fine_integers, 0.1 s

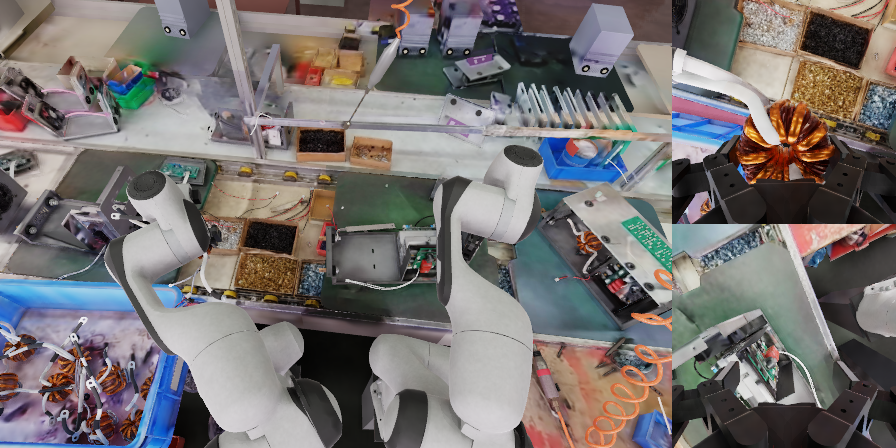R 280 -331 370, -1 -2 -100, -87 49 0, 85. L 274 369 344, 16 5 -99, 19 -98 -2, 74. Camera -193 14 1195, 54 0 -84, 2 -100 1
27973,-33130,37005,15781,-26997,164,8496,27406,36942,34365,-30859,-2875,-2628,7366

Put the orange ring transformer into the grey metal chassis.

27973,-33109,36994,15780,-26989,143,8495,29808,27853,31966,-30988,-995,-2390,3377
